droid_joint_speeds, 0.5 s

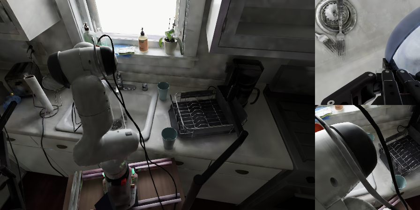R joints 9 14 -2 -142 -40 174 88, 536 107 227, 34 -3 -94, 61 77 20, 4. Camera -383 -137 1094, 69 -12 -72, -17 -98 0

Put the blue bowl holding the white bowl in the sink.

[0.45, 0.41, -0.48, 0.16, -0.23, 0.31, 0.35, 1.00]
